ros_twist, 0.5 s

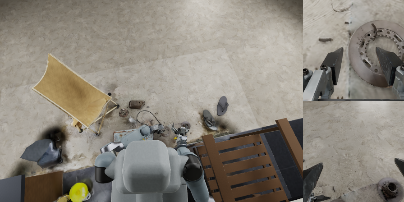R 302 -266 271, 84 -8 -53, -12 -99 -3, 101. L 300 -151 22, 17 -62 -76, -96 -27 1, 47. Camera 65 -17 1612, 31 -1 -95, -3 -100 0

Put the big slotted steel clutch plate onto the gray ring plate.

right_twist: {linear: {x: 0.000, y: 0.000, z: 0.000}, angular: {x: 0.00, y: 0.00, z: 0.00}}
right_gripper: {position: 0.101}
left_twist: {linear: {x: -0.001, y: 0.004, z: -0.028}, angular: {x: 0.00, y: 0.00, z: 0.00}}
left_gripper: {position: 0.048}
